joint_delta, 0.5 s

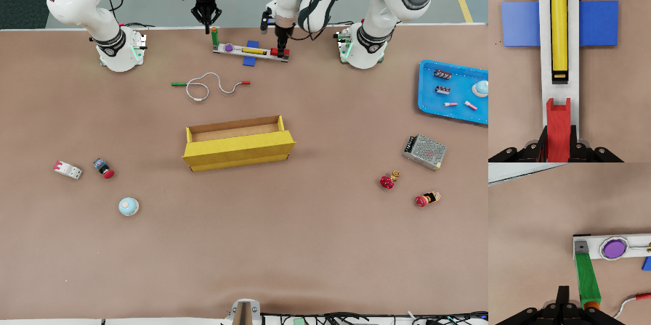R joints 62 3 49 -145 -35 127 -30, -66 -140 103, 47 -3 -88, 17 98 5, 1. L joints -74 3 -17 -164 9 166 1, -12 170 31, 0 0 -100, -99 17 0, 25. Camera 875 20 1044, -35 -1 -94, 0 100 -1

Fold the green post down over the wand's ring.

R499562486555453463517499 L499508504502513505490475
